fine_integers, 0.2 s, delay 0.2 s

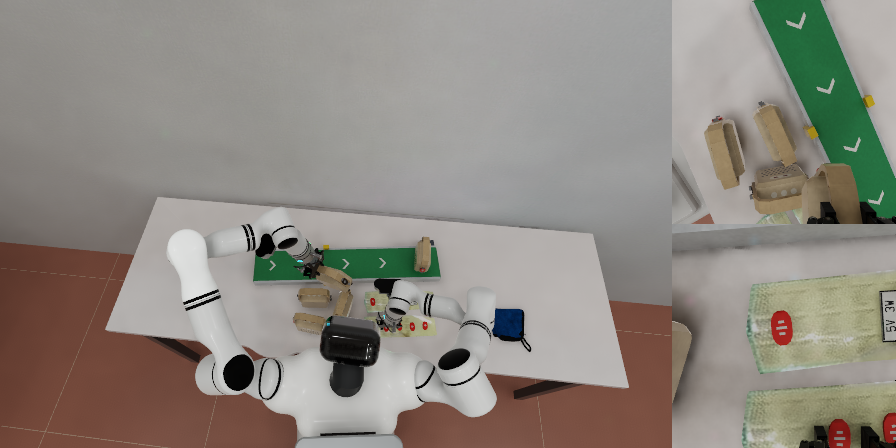R 242 -147 16, 2 0 -100, -3 -100 0, 32. L 339 83 306, 12 -17 -98, 89 -41 18, 22. Camera -120 2 1398, 49 2 -87, 1 -100 -2
24223,-14666,1645,31394,-533,387,3186,33934,8305,30599,24717,15690,129,2191

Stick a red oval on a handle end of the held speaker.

24149,-14569,1569,31376,-551,374,2046,33925,8308,30597,24713,15703,124,0
